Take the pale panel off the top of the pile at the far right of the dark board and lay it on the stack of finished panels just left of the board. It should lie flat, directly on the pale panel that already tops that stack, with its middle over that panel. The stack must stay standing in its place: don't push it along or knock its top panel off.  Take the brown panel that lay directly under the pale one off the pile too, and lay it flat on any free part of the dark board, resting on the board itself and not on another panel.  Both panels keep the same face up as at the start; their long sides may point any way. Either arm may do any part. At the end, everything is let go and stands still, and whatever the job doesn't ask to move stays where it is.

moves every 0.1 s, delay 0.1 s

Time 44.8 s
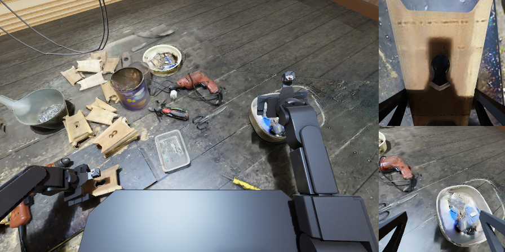C560 R575619347509555583599483500099e582607231 L402678281520598508534501406086e383575228

L498512499
L500513500
L500512500
L499510500
L498509500
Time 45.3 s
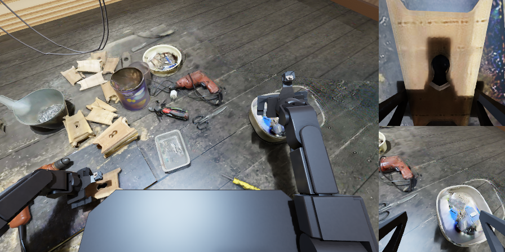C560 R575619347509555583599483500099e582607231 L402684280520598508534500406086e385578230

L499508500
L499509500
L500507500
L500504500
L500502500
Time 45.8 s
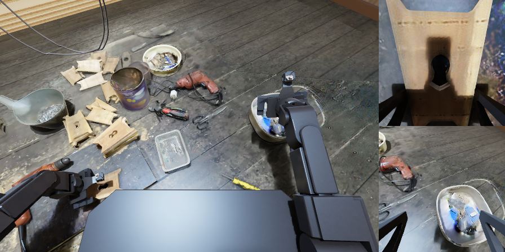C560 R575619347509555583599483500099e582607231 L402686280520598507534500406086e386579232

hold
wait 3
L500501501500500500516
L500501501500500500516
L500501501500500499514
hold
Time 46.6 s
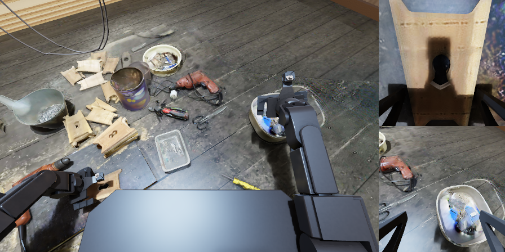C560 R575619347509555583599483500099e582607231 L402686281520598508534500406097e386579232

L499502499
L499502499
L499501499
L500494499
L500486500
L500475499
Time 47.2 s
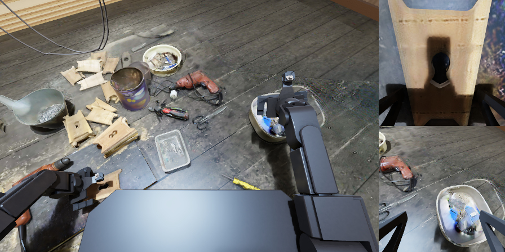C560 R575619347509555583599483500099e582607231 L402686281520598507534500406099e386579231

L494468496
L489466492
L491465494
L493468495
L492472494
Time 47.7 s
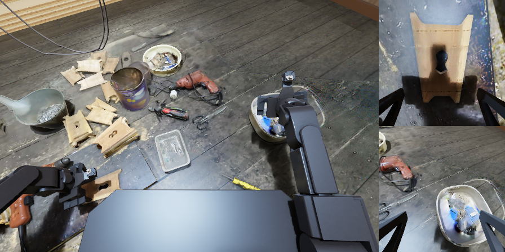C560 R575619347509555583599483500099e582607231 L401672280521598507535500406099e380572226

L493480493
L494484493
L496491494
L496495495
L496497495
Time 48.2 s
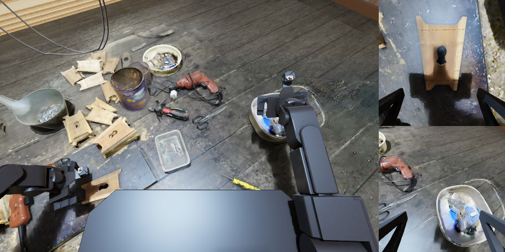C560 R575619347509555583599483500099e582607231 L399665280521598508535500406099e377567223

L496497495
L496497495
L497497495
L496497495
L497499497
L498499498
L498499498
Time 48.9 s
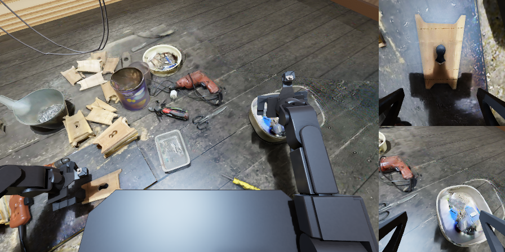C560 R575619347509555583599483500099e582607231 L399665279520598508534500406099e376566222

L498499498
L498499498
L498499498
L498499498
L499500498
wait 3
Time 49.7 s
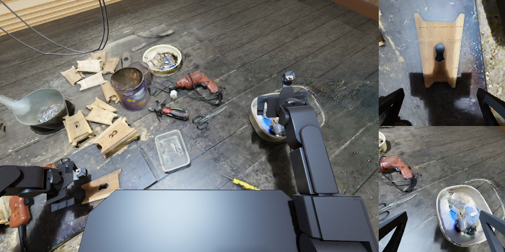C560 R575619347509555583599483500099e582607231 L399665278520598507534500406099e376566222

hold
hold
hold
hold
hold
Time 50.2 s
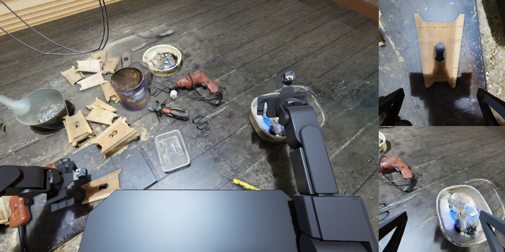C560 R575619347509555583599483500099e582607231 L399665278520598508534500406099e376566222

hold
hold
hold
hold
hold
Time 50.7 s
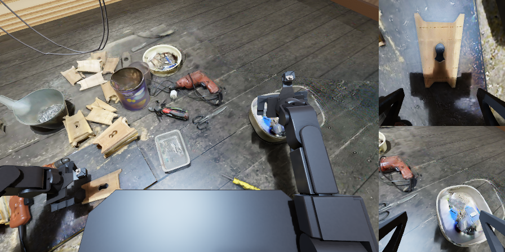C560 R575619347509555583599483500099e582607231 L399665278520598508534500406099e376566222

hold
hold
hold
hold
hold
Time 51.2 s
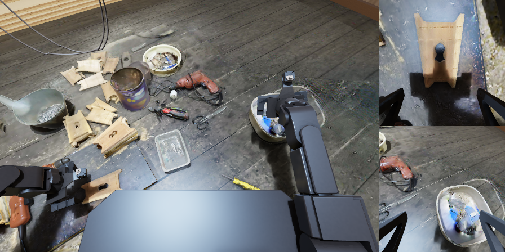C560 R575619347509555583599483500099e582607231 L399665278520598508534500406099e376566222

done
